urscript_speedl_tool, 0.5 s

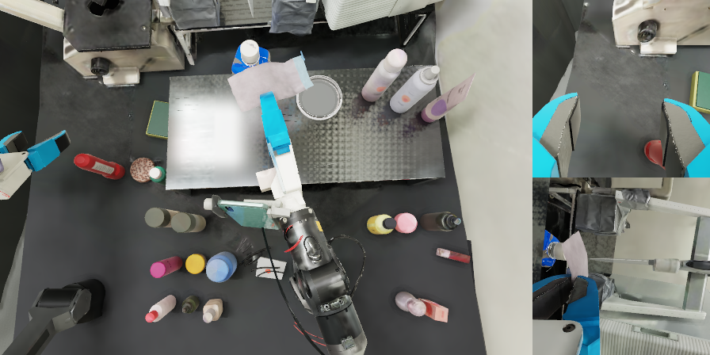R -4 557 224, -27 21 94, -11 -98 18, 3. L -486 677 191, -6 71 71, 100 0 9, 79. Camera 855, -1 99 15, 100 1 0

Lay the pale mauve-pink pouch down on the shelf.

speedl(in_tool([0.167, -0.111, 0.045, 0.27, 0.43, -0.04]), a=5) # right
rq_move(255) # right
speedl(in_tool([0.000, 0.000, 0.000, 0.00, 0.00, 0.00]), a=5) # left
rq_move(125) # left
